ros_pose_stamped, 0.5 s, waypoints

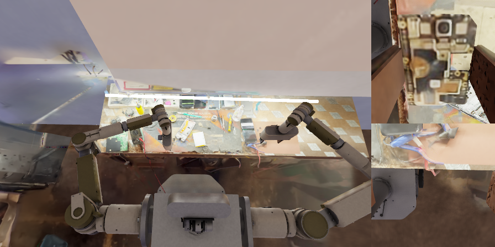R 385 -403 193, 1 -2 -100, 3 -100 2, 84. L 404 141 76, 0 0 -100, 100 5 0, 45. Camera 39 23 1314, 36 2 -93, 2 -100 -1
right_pose: {position: {x: 0.3850, y: -0.4033, z: 0.1927}, orientation: {x: 1.000, y: 0.014, z: 0.006, w: 0.010}}
right_gripper: {position: 0.0840}
left_pose: {position: {x: 0.4038, y: 0.1414, z: 0.0759}, orientation: {x: -0.689, y: -0.725, z: -0.001, w: 0.001}}
left_gripper: {position: 0.0448}

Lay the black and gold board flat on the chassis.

right_pose: {position: {x: 0.3852, y: -0.4035, z: 0.1927}, orientation: {x: 1.000, y: 0.013, z: 0.006, w: 0.010}}
left_pose: {position: {x: 0.4768, y: 0.0895, z: 0.0532}, orientation: {x: -0.520, y: -0.854, z: 0.001, w: 0.002}}
left_gripper: {position: 0.0339}
